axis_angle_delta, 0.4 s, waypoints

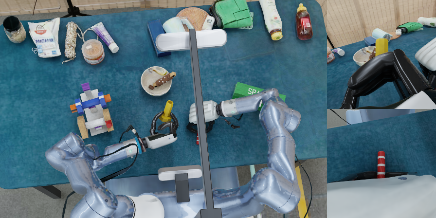R 306 -101 7, -57 11 -82, 20 98 0, 13, tips -5 99 110, -22 108 141, -25 79 89, -39 79 74, -58 82 68. L 358 17 106, 97 -21 -11, -23 -95 -19, 23, tips 3 97 119, 24 116 143, 24 77 86, 39 75 74, 56 75 66. Camera -133 70 1474, 35 -3 -94, -8 -100 0

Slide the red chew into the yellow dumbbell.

right position: 0.9 0.5 3.9; rotation: 0.31 -0.93 0.17 5.3; gripper: 0.0; middle: 0.0 0.0 0.0
left position: 0.0 0.0 0.0; gripper: 0.0; thumb: 0.0 0.0 0.0; index: 0.0 -0.1 0.0; middle: 0.0 0.0 0.0
